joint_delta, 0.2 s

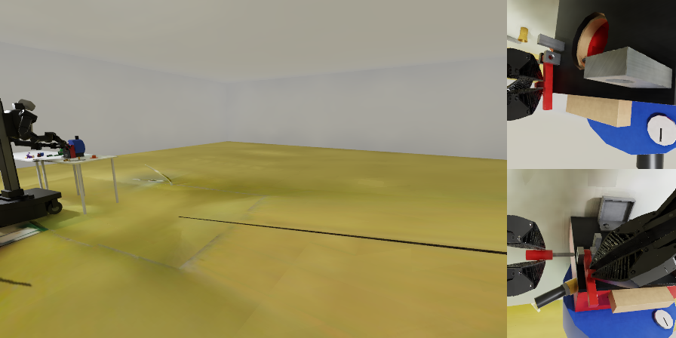R joints 31 -29 1 -129 53 8 42, 385 -229 138, 70 26 -67, 70 -6 71, 14. L joints 1 16 -46 -98 101 2 -3, 383 -152 173, 66 -75 -9, 12 -2 99, 8. Camera -1644 -3842 562, 90 38 -21, 39 -92 0

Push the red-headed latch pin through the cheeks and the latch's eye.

R496506510496511508504486 L500500500500500500500492
